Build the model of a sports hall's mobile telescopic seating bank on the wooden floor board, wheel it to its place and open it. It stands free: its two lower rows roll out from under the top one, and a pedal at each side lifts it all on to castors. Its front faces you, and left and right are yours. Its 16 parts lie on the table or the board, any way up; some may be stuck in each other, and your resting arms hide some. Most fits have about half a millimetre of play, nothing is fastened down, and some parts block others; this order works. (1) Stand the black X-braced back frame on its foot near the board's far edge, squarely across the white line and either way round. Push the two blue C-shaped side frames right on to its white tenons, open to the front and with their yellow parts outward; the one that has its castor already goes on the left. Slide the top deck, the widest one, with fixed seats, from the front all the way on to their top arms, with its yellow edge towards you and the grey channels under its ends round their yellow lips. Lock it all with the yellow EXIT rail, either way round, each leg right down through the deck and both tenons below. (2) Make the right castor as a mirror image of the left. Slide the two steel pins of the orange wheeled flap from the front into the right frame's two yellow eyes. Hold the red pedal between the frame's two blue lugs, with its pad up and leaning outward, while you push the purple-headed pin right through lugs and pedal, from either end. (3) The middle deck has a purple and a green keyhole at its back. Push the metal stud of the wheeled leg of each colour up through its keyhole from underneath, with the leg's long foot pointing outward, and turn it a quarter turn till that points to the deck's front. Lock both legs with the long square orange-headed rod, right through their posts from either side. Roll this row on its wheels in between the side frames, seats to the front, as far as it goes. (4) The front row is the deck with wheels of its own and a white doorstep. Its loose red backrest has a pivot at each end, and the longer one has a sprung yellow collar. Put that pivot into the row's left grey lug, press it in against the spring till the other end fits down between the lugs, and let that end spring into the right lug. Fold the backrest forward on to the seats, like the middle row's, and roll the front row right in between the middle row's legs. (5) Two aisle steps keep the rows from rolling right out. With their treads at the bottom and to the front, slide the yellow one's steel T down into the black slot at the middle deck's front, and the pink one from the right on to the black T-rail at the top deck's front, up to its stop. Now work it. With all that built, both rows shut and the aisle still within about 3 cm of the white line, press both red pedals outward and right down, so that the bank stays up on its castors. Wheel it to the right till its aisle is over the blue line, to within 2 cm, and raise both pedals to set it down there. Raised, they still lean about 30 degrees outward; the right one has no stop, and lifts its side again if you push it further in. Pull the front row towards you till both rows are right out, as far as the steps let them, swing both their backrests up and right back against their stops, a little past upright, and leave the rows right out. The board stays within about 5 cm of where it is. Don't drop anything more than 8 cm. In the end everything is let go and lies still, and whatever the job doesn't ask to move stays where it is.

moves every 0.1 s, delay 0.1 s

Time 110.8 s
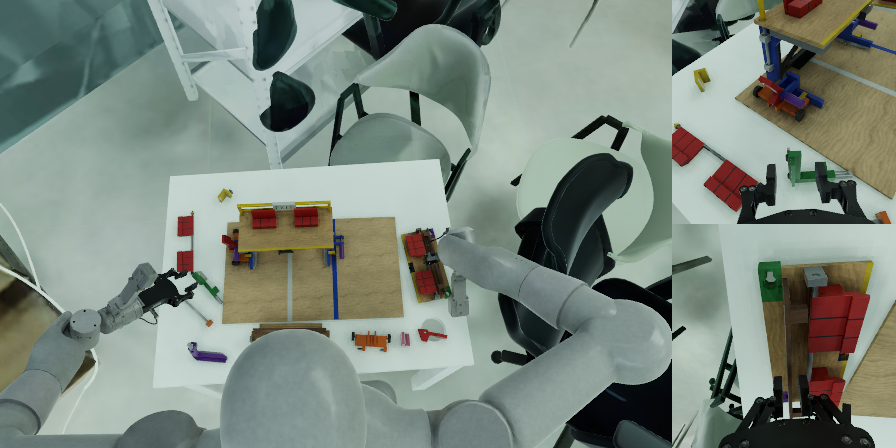C567 R565806355500596527402505482015e607697287 L408802340564550559567501426037e367714244

R499510500 L502520502
R500507501 L504517505
R499506501 L505515505
R499505501 L503511504
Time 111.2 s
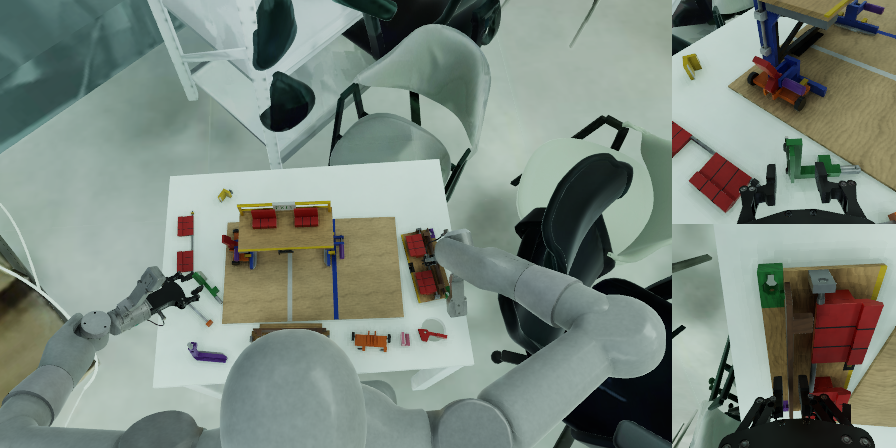C567 R565809356500596527402505481015e606698288 L410808341564550558567501426037e368718247

R499505501 L503508504
R500506501 L504506504
R499507501 L504505504
R499505500 L501503502
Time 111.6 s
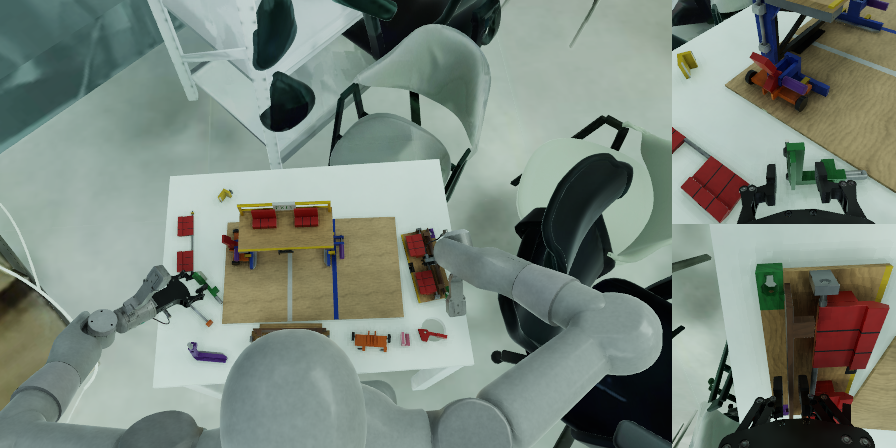C567 R565811356500596527402505481015e605699289 L412811343564550558567501426037e369721249

R499502500 L501503503
L502504504
L503504504
R499501500500500500485 L501503503500499500463
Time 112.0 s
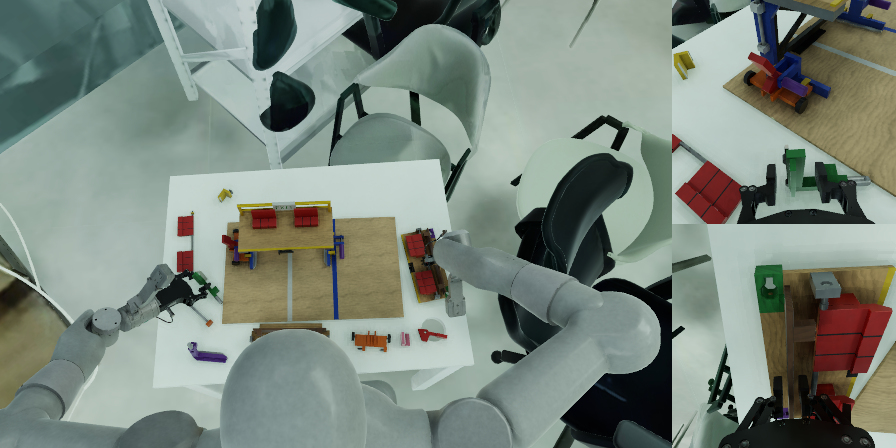C567 R564812356500596527402505481015e605699290 L413812344564550558567501426037e370722250

R499501500500500500485 L499502501500499500463
R500501500500500500493 L499501500500500500476
L498501500499500500487
L498501500499500500487
